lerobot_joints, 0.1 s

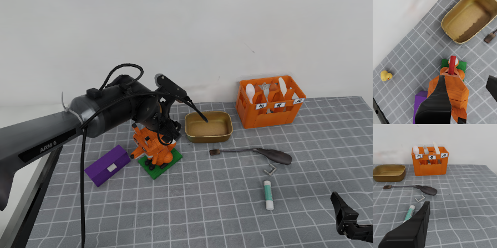R joints 0 -2 1 -1 24 -2, 173 -303 183, 94 -2 -35, -1 -100 2, 100. L joints -29 96 -70 15 41 1, 378 115 193, 47 -9 -88, -63 -74 -25, 62. Camera 11 42 616, 66 2 -75, -1 -100 -3
{"right_j1.pos": 0.1, "right_j2.pos": -1.7, "right_j3.pos": 1.3, "right_j4.pos": -0.5, "right_j5.pos": 24.0, "right_j6.pos": -2.5, "right_grip.pos": 100, "left_j1.pos": -28.9, "left_j2.pos": 96.4, "left_j3.pos": -70.2, "left_j4.pos": 15.0, "left_j5.pos": 40.8, "left_j6.pos": 0.6, "left_grip.pos": 62}

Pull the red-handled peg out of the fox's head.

{"right_j1.pos": 0.1, "right_j2.pos": -1.7, "right_j3.pos": 1.3, "right_j4.pos": -0.5, "right_j5.pos": 24.0, "right_j6.pos": -2.5, "right_grip.pos": 100, "left_j1.pos": -29.6, "left_j2.pos": 104.3, "left_j3.pos": -78.2, "left_j4.pos": 17.7, "left_j5.pos": 45.2, "left_j6.pos": 3.5, "left_grip.pos": 62}
